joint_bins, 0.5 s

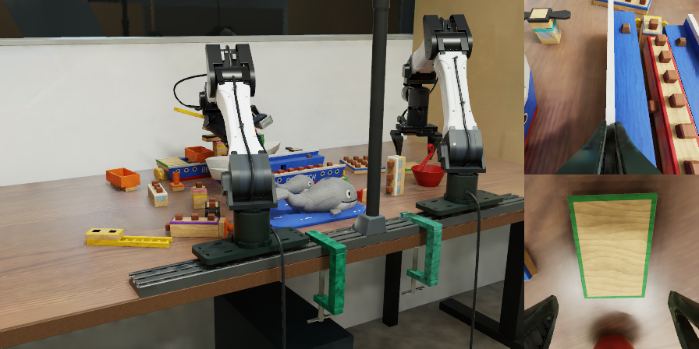R joints -31 126 96 -61 0 -4, 360 -460 50, 0 0 -100, -44 -90 0, 88. L joints -19 145 118 -38 49 59, 495 -39 68, 3 -80 -60, -100 -4 0, 7. Camera -784 651 379, 86 -46 -24, -47 -88 0

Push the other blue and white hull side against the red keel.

128 128 128 128 128 128 231 128 128 120 136 128 128 0
